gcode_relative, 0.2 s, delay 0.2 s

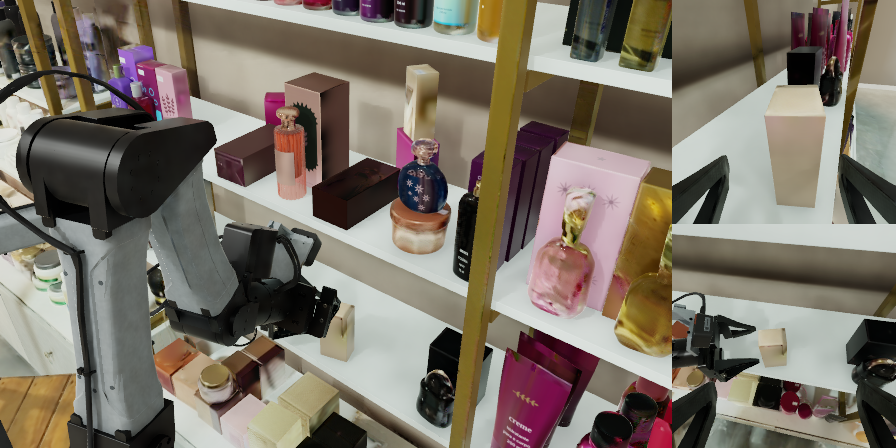R 366 -147 -62, 84 17 -51, 20 -98 0, 96. L 493 -48 -233, 38 -92 -9, -92 -38 -4, 77. Camera -127 -621 487, 65 54 -53, 64 -77 -1

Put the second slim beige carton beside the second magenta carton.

T1 G91 G1 X0.0 Y0.0 Z0.0 A0.0 B0.0 C0.0 S98.2
T2 G91 G1 X4.2 Y-6.0 Z-1.9 A-0.3 B0.1 C-0.5 S78.3
